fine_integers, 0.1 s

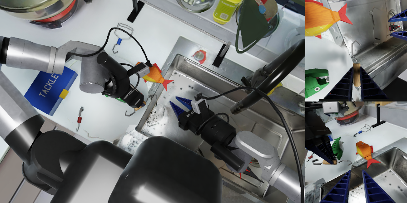R 313 39 292, 26 89 -38, 90 -36 -24, 28. L 257 140 266, 10 -49 -87, -31 -84 44, 16. Camera 116 23 1203, 17 9 -98, 47 -88 0
31303,3915,29202,-18395,-10356,-10119,2772,25651,13966,26617,26140,-3833,2332,1615

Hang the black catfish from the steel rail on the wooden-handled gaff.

31577,3814,29723,-17635,-12998,-11942,2825,29415,12745,27711,26817,-70,2305,0
